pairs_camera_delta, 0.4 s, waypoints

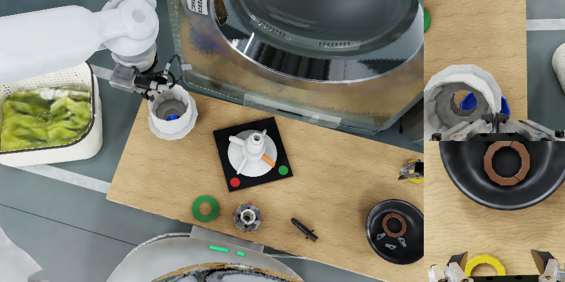R 524 107 1107, -1 32 95, -96 -26 8, 75. L -138 -94 974, -1 32 95, -96 -28 9, 3. Camera 1264, 0 -32 -95

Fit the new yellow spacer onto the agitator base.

R: position x=+24 y=-38 z=+25 rotation rx=-0.2 ry=+0.5 rz=-0.2 grip=+1 | L: position x=+0 y=+0 z=+0 grip=-3
